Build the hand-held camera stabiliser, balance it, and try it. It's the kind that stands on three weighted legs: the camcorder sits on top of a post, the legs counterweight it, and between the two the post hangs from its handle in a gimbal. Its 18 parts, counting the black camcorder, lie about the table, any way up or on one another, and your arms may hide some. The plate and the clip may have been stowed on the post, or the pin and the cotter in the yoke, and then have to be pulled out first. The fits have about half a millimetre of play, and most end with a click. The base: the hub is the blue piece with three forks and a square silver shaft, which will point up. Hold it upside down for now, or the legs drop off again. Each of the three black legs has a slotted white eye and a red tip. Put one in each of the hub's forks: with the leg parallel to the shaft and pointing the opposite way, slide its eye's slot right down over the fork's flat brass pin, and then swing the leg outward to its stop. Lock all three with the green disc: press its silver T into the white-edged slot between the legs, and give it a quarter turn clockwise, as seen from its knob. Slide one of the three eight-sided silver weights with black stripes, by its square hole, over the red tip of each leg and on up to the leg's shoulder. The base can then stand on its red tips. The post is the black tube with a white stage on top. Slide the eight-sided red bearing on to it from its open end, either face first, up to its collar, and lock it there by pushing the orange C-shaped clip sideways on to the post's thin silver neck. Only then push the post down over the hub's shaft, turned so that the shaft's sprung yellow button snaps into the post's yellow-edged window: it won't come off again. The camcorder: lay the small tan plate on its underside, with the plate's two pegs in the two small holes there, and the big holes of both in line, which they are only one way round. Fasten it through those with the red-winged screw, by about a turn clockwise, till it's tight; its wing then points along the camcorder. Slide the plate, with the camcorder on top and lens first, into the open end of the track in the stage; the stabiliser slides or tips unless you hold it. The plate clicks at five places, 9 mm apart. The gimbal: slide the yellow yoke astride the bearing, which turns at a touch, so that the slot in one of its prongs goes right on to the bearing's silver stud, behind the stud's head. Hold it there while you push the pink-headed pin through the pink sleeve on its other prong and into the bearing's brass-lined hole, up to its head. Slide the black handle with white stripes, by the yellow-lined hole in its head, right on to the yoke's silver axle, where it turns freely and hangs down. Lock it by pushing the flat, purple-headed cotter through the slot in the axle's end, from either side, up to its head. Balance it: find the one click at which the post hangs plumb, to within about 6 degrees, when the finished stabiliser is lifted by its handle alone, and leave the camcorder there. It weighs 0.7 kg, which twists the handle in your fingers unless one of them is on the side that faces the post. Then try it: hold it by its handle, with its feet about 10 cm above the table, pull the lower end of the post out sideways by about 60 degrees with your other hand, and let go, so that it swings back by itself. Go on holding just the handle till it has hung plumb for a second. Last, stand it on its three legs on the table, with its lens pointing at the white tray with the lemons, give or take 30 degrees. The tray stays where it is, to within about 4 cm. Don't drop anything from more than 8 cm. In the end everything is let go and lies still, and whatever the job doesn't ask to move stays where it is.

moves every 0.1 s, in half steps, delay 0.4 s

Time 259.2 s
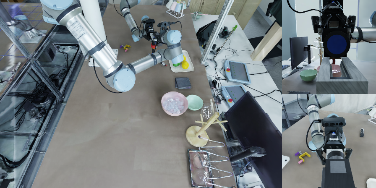C555 R534668500480558579597500524051 L531689520524511403403501476022

R495500516
R495500516
R493500520
R494500524
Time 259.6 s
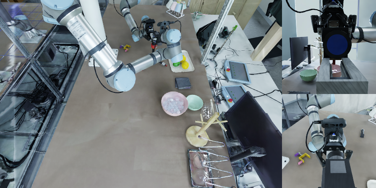C555 R534668502480558579597500524051 L531689520524511403403501476022

R492500529
R500500500
R500500500
R502500496
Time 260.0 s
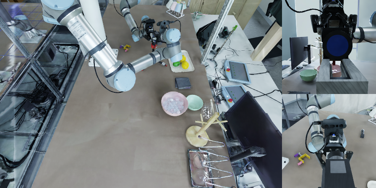C555 R533668503480558579597500524051 L531689520524511404403501476022

R502500496
hold
hold
hold
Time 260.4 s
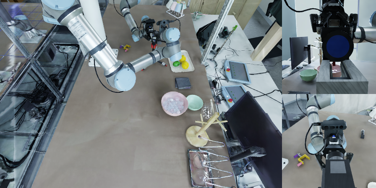C555 R533668505480558579597500524051 L531689520524511403403501476022

hold
R498500504
R497500508
R495500514
R495500520
R492500527
R492500529
R492500531
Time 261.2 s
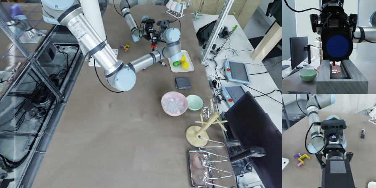C555 R533668505480558579597500524051 L531689520524511404403501476022

R492500533
R492500531
R492500533
R492500533
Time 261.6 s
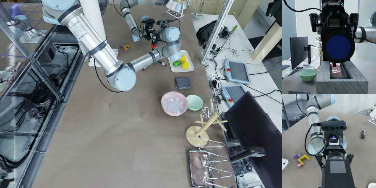C555 R533668507480558579597500524051 L531689520524511404403501476022

R492500533
R492500533
R500500500
R500500500
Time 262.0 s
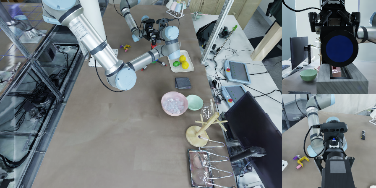C555 R532668510480558579597500524051 L531689520524511404403501476022

R500500494
R500500496
hold
hold
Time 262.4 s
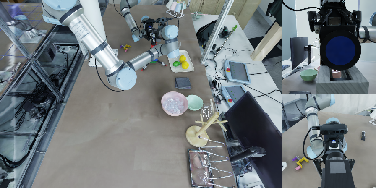C555 R532667512480558579597500524051 L531689520524511404403501476022

hold
hold
R498500502
R498500506
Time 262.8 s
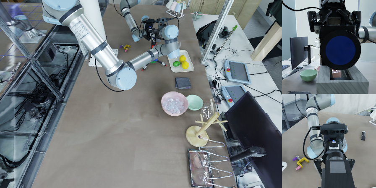C555 R532667512480558579597500524051 L531689520524511404403501476022

R497500512
R495500518
R494498524
R500500500
R500500500
R500500496
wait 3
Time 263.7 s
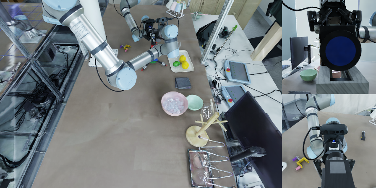C555 R531667512480558579597500524051 L531689520524511404403501476022

hold
hold
R498500504
R499500508
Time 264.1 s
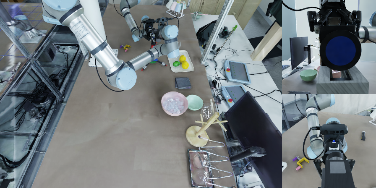C555 R531667512480558579597500524051 L531689520524511404403501476022

R497500512
R495498518
R494498524
R500500500
R500500500
R500500496
R500500494
R500500496
hold
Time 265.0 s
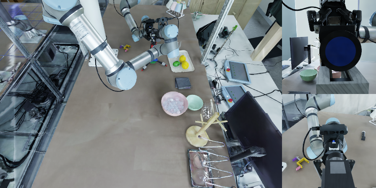C555 R531667513480558579597500524051 L531689520524511404403501476022

hold
hold
hold
hold
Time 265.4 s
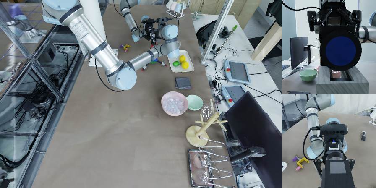C555 R531667512480558579597500524051 L531689520524511403403501476022

R500500498
R500500498504500500490
hold
R500500496506500500490
R502500498508498499490
R500500502506498500490
R500500506
R499498510
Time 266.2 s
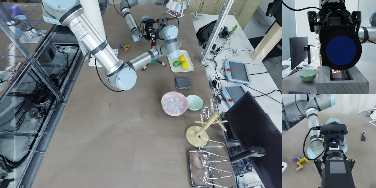C555 R531667512480557580597500524051 L531689520524511403403501476022

R497498514502500500490
R495500518
R493500520
R493500522
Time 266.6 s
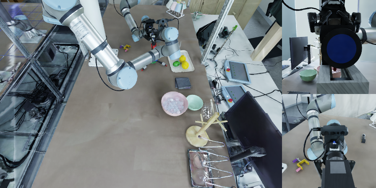C555 R531667511480555581597499525051 L531689520524511403403501476022

R493498522
R494500524
R494500524502500502490
R494500524
